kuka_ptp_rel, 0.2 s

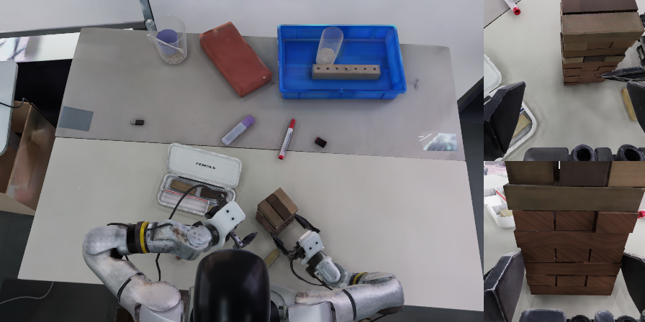R joints -29 -66 100 8 41 -66 -23, 227 -115 35, 75 64 -15, 65 -76 -1, 70. L joints -62 60 -59 -48 -102 37 43, 218 -14 125, 46 -63 -62, -80 -60 2, 80. Camera -16 -16 1086, 37 1 -93, 1 -100 0

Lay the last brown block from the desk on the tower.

R: GRIP(56.7)
L: PTP_REL {A1 3.76, A2 11.50, A3 2.17, A4 -0.28, A5 5.59, A6 4.12, A7 -15.65}
L: GRIP(81.2)
